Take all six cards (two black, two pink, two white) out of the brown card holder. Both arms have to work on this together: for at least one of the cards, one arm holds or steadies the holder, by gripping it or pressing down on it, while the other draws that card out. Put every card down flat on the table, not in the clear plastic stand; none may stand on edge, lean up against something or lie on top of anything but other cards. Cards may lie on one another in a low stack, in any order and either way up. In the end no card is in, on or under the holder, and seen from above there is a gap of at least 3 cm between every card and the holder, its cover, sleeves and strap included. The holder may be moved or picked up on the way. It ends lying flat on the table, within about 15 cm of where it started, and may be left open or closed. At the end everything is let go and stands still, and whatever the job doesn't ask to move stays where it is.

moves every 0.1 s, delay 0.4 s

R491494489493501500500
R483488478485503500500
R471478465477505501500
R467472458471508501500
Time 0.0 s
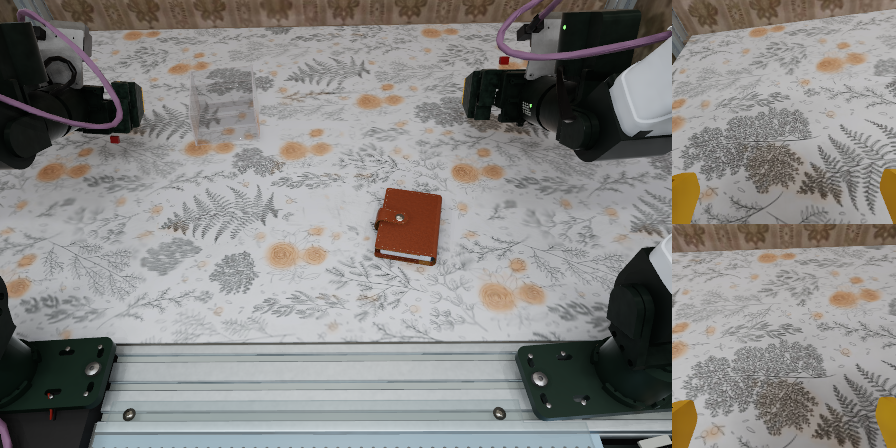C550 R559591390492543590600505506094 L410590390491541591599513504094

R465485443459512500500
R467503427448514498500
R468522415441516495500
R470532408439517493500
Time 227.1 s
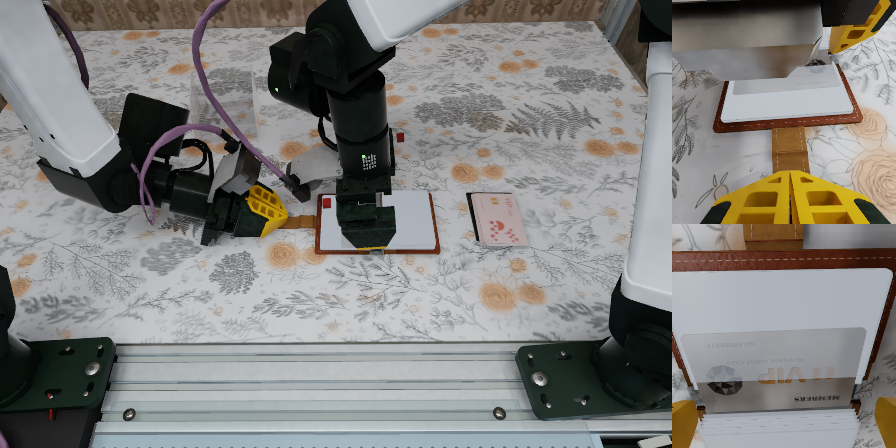C550 R508608346511599503501497600093 L481610345593537497495505400000

R503503498 L495510493494498505500
R502502499 L495510493494498505500
R502502498 L495510493494498505500
R502502498 L494510494494498505500
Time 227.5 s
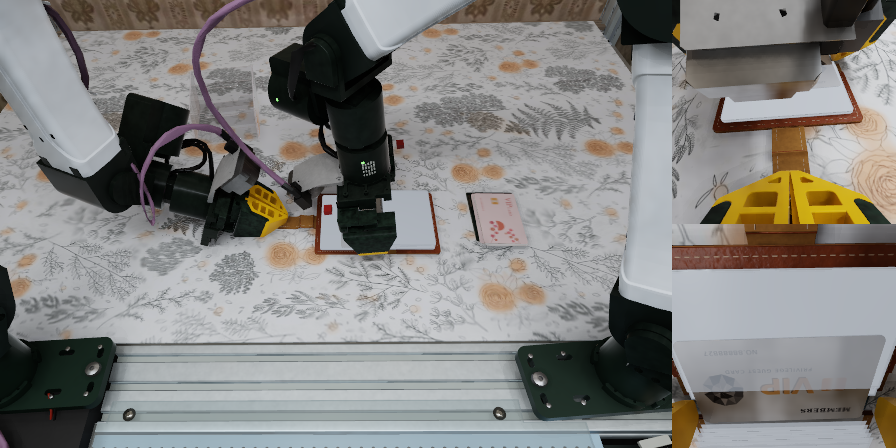C550 R509610346514599501501499600093 L481610345593537497495505400000

R502502498 L494510494494498505500
R502502498 L494510493494498505500
R502502498 L495510493494498505500
R501501499 L495510493494498505500
L495510494494498505500
L495510494494498505500
R500500500500500500495 L494510494494498505500
R500500500500500500495 L494510494494498505500
R500500500500500500494 L495510493494498505500
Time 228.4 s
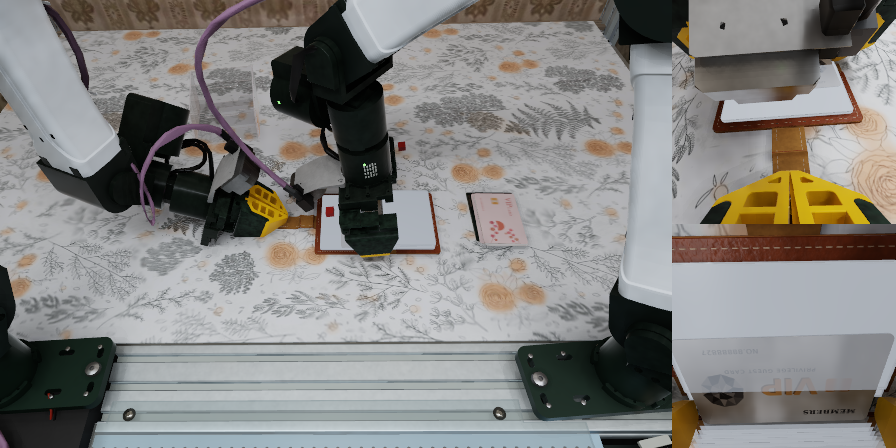C550 R509611345514599500501500600093 L481610345593537497495505400000

R500500500500500500494 L495510493494498505500
R500500500500500500494 L495510493494498505500
R500500500500500500494 L494510494494498505500
R500500500500500500495 L494510494494498505500
R500500500500500500495 L495510494494498505500
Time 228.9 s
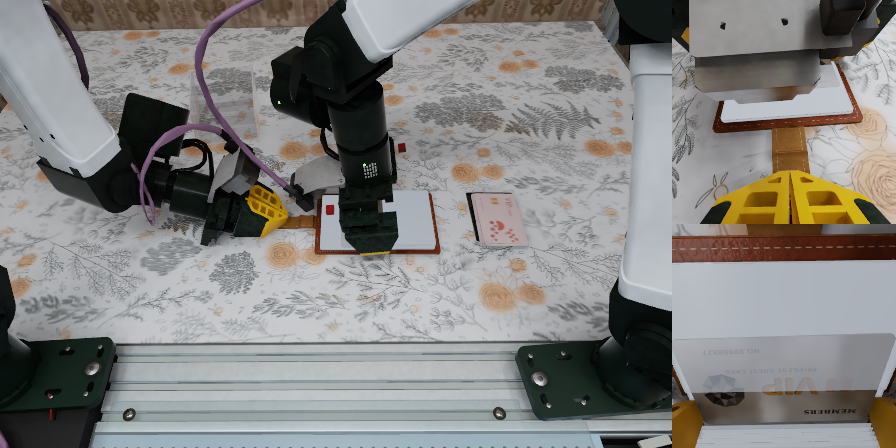C550 R509611345514599500501500600085 L481610345593537497495505400000

R500500500500500500507 L495510493494498505500
L495510493494498505500
L494510494494498505500
L494510494494498505500
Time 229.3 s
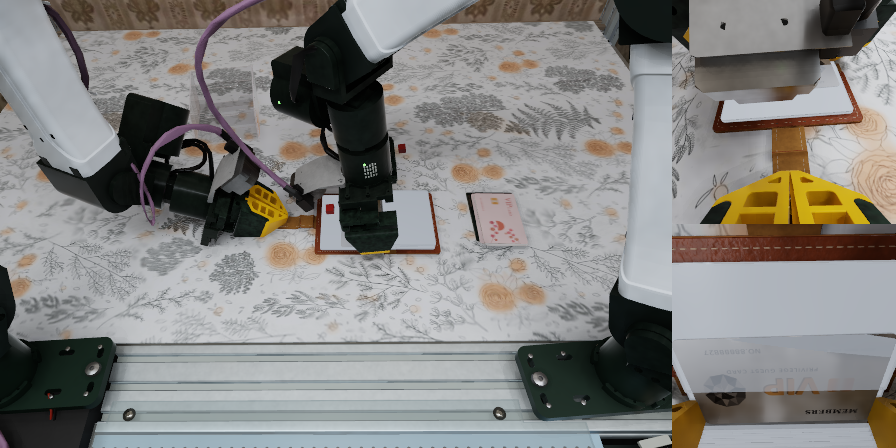C550 R509611345514599500501500600085 L481610345593537497495505400000

L494510494494498505500
L495510493494498505500
L495510493494498505500
L495510493494498505500
L494510494494498505500
L494510494494498505500
L494510493494498505500
L495510493494498505500
L495510493494498505500
L495510494494498505500
R500499500 L495510494494498505500
R500498500 L494510494494498505500
R500495500501500501500 L494510494494498505500
R500492500502500502500 L495510493494498505500
R501485500503501503500 L495510493494498505500
R502478500505501505500 L495510493494498505500
R502478500505501505500 L494510494494498505500
R501480501504501505500 L495510494494498505500
R500485501502501503500 L495510494494498505500
R500489500 L495510493494498505500
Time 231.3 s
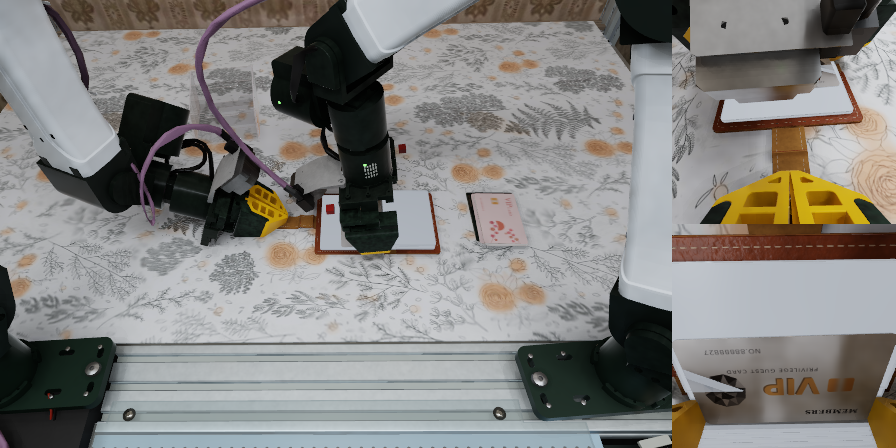C550 R510611345514599501501499600085 L481610345593537497495505400000

R500489500 L494510494494498505500
R500489500 L494510494494498505500
R500489500 L495510493494498505500
R501491500 L495510493494498505500
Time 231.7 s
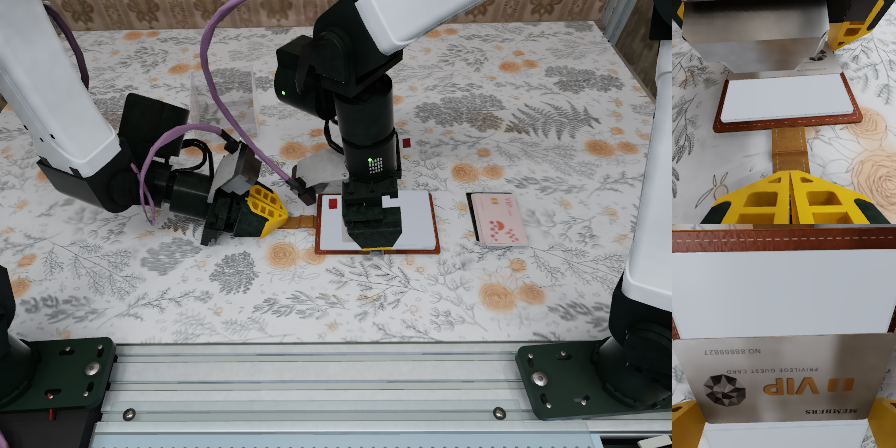C550 R510608345511599503502497600085 L481610345593537497495505400000

R501495499 L495510493494498505500
R501499499 L494510494494498505500
L495510494494498505500
L495510494494498505500
L495510493494498505500
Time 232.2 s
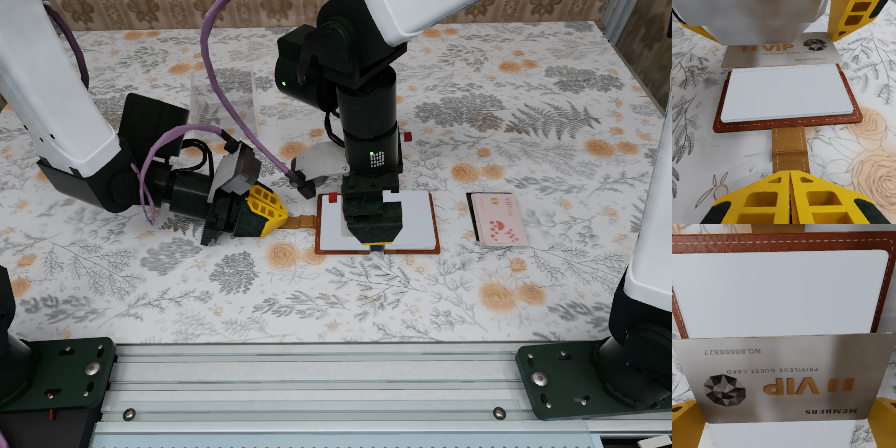C550 R510605346509599504502496600085 L481610345593537497495505400000

L494510494494498505500
R505497500498500497500 L494510494494498505500
R510493500496499494500 L494510494494498505500
R526489500496499495500 L495510493494498505500
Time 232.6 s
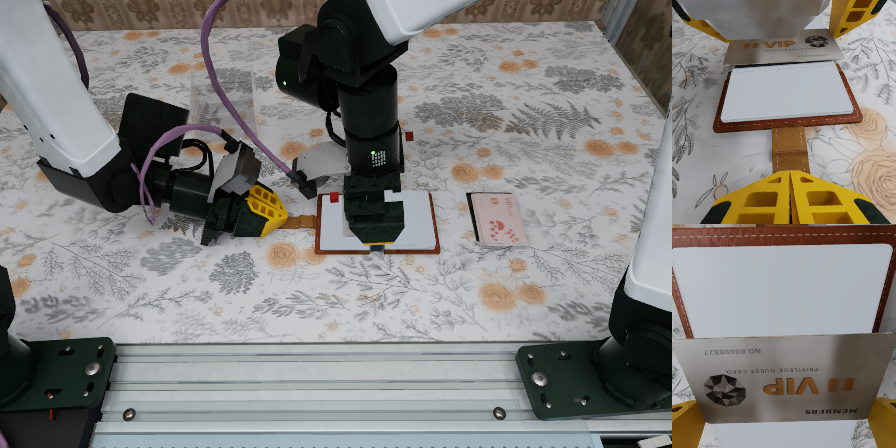C550 R510605345510599504502496600085 L481610345593537497495505400000

R539488501498499497500 L495510493494498505500
R560492500498498498500 L495510493494498505500
R572495499499497498500 L495510494494498505500
R575500500499496498500 L495510494494498505500
R574503502500494499500 L494510494494498505500
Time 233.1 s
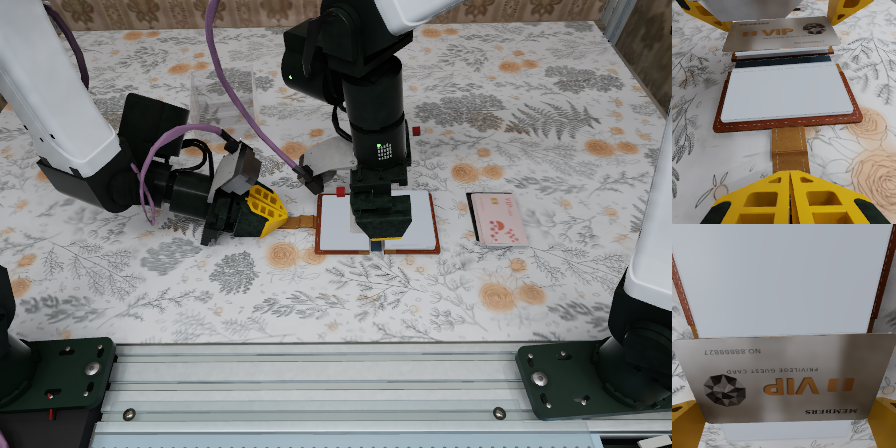C550 R514604346513599501504499600085 L481610345593537497495505400000

R564507503501492499500 L494510494494498505500
R555511505503491499500 L495510493494498505500
R534515507503490499500 L498500498494498505500
R520519508503490499500 L500489504494498505500
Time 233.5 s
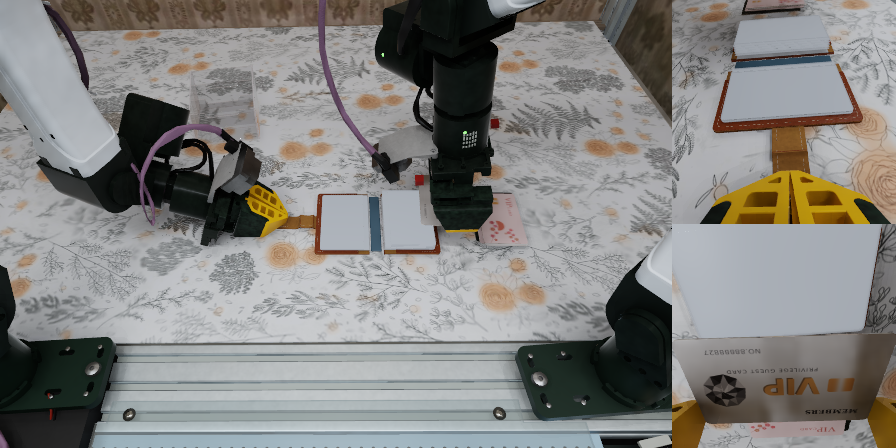C550 R541601345513599496510503599085 L481610345593537497495505400000

R507517510504491500500 L498480504494498505500
R503516509504493499500 L498471503495499503500
R501513508503495499500 L486455504499501506500
R501512507502496499500 L475439505502503508500
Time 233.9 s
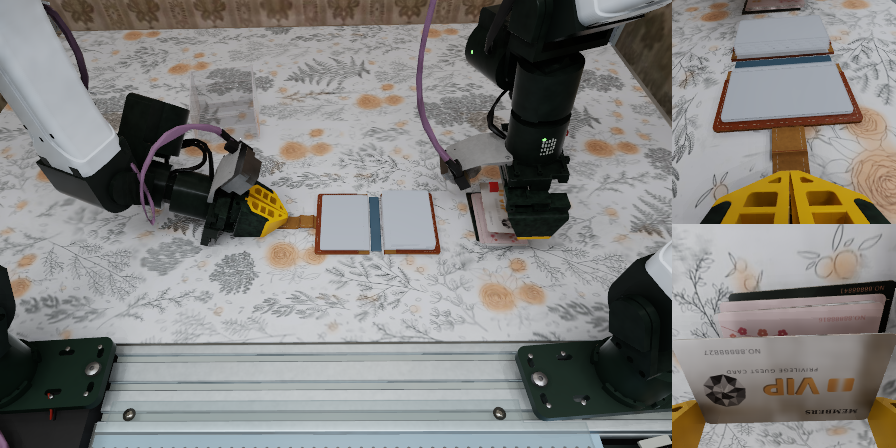C550 R555604344513599496508503600085 L480610345592539497496503400000

R502510505501497498500 L480444507504503504500
R502510503500497498500 L488462500502504501500
R502509502500498498514 L497485489497505499500
R502509502500498498509 L502488492498504497500
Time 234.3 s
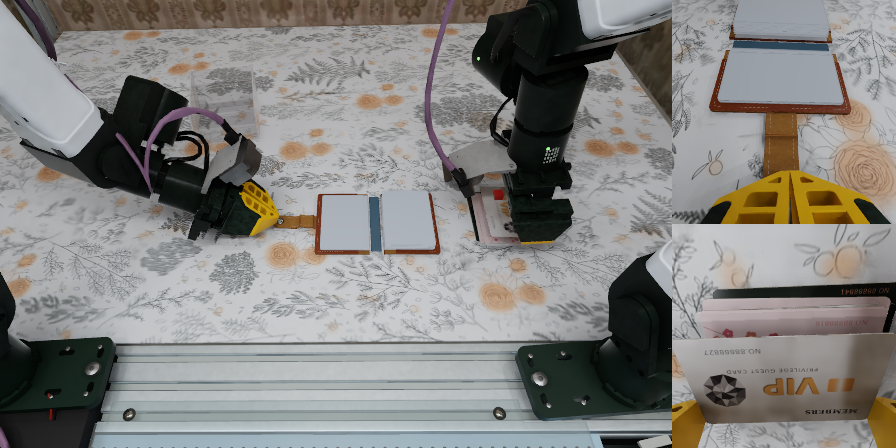C550 R555606345512599499504500600085 L476604346586550498500496400000

R503509502500498498506 L506482500502504494500
R503507501 L507480503504503493500
R502503502 L508479505504503492500
R501501502 L508480505504503492500
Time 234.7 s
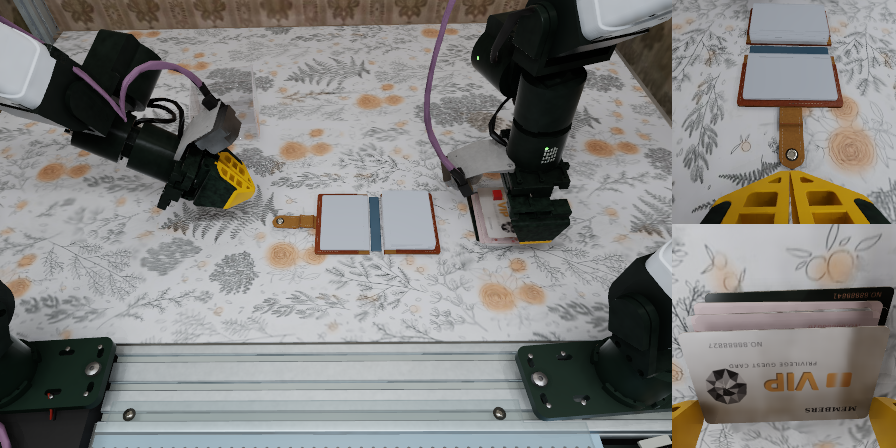C550 R555607346512599500504500600090 L471599346583556497500496400000

R499489501 L507482503503502493500
R498478500 L505487502503502495500
R499459500 L503493501501501497500
R500442500 L501498501
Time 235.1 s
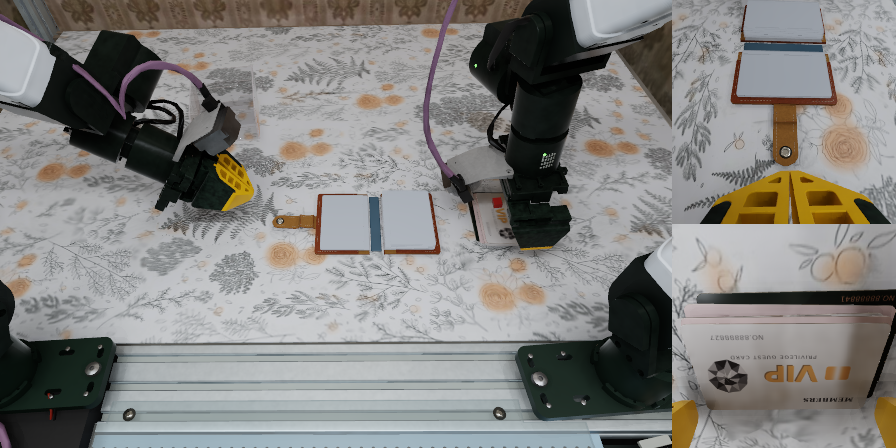C550 R556609346514599500502500600093 L472597346584555496498496400000

R501450499
R502468492
R504487486495500499500 L500502501
R503492488495500499500 L500502501
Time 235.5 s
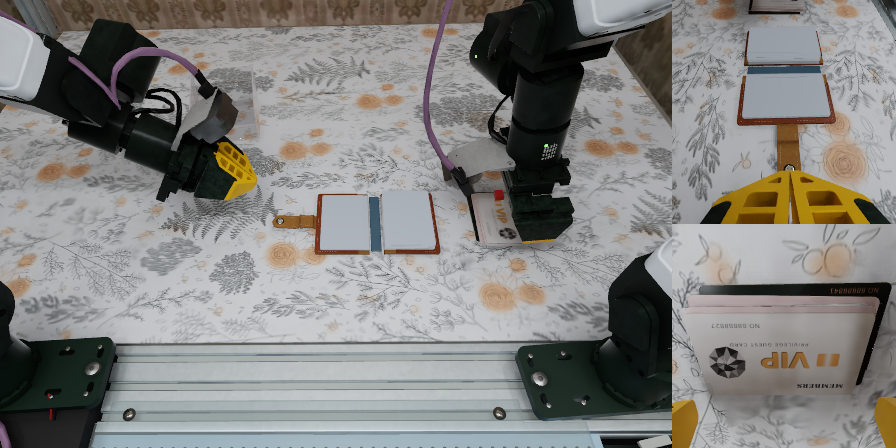C550 R556604347514599500502500600093 L473594346586551496496498400000

R502492492 L500502501
R501492494 L500502501
R500492497
R499493500
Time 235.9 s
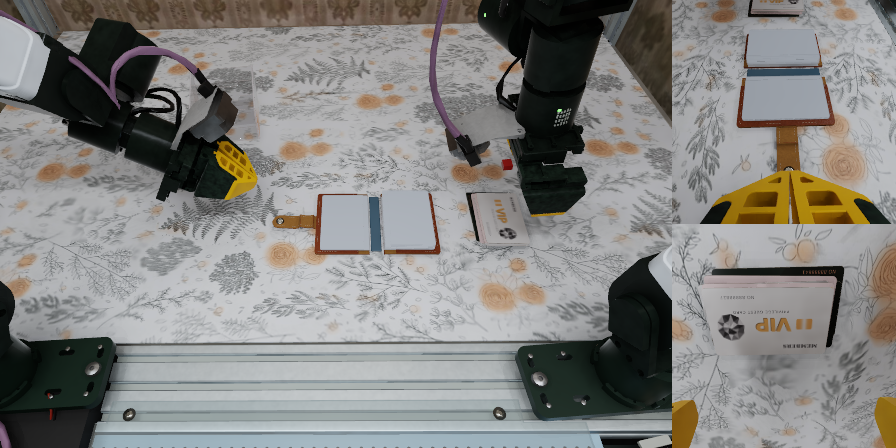C550 R556596348513599501502498600093 L473594346586550495496498400000

R499494502
R499497501 L499502501
hold
L499502500
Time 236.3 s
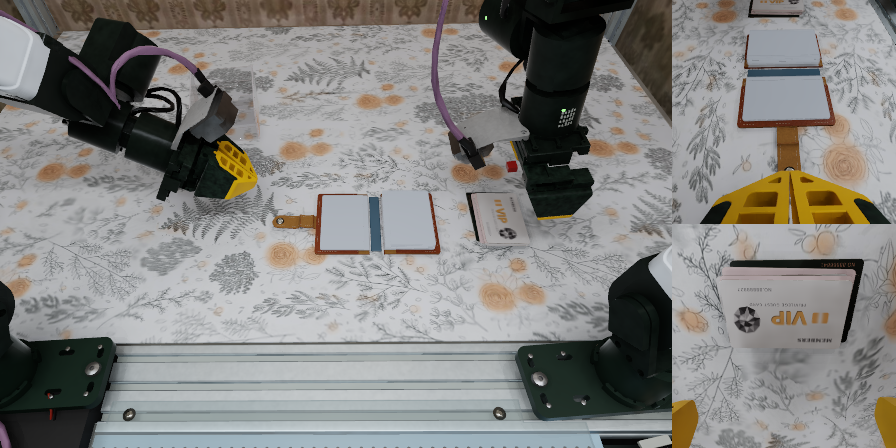C550 R556595346515599498502502600093 L473594346586550496496498400000

L499502500
L499502500500499501540
L499502500500499501540
L499502500500499501540
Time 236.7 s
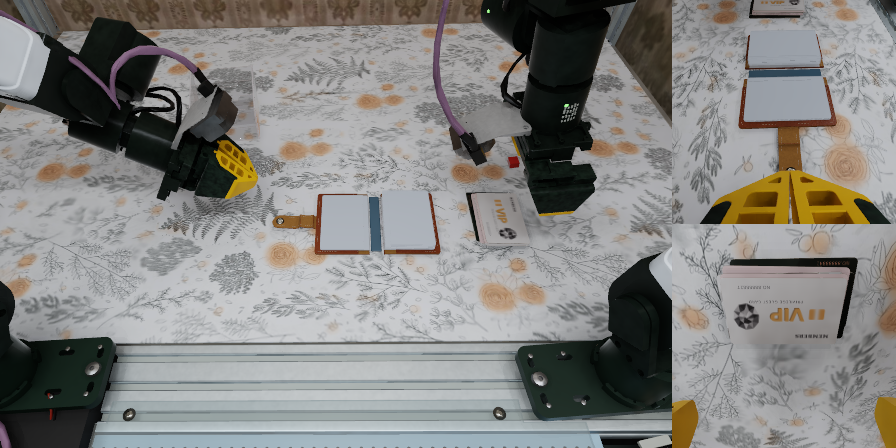C550 R556594346514599499502501600093 L473594346586550496496498400000

L499502500500499501540
L499502500500499501540
L499502499499500501528
L499502499499500501512
L500502499499500500505
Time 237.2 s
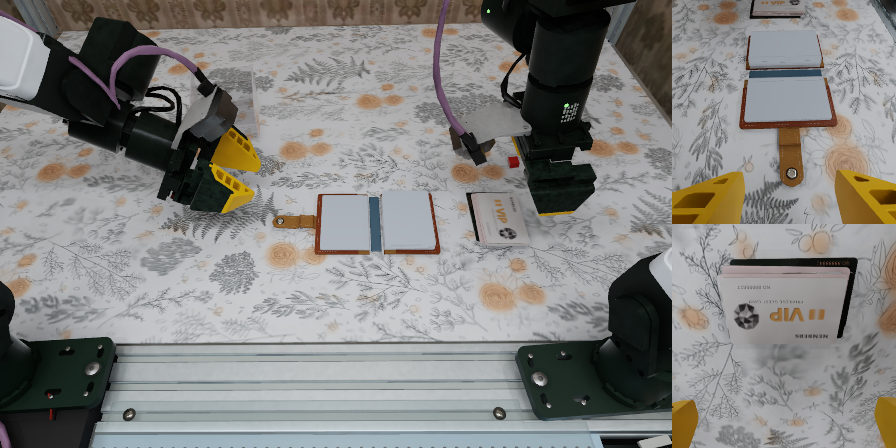C550 R556594346514599499502501600093 L473593347586550496496499400066

L500502498
L500501498
hold
hold
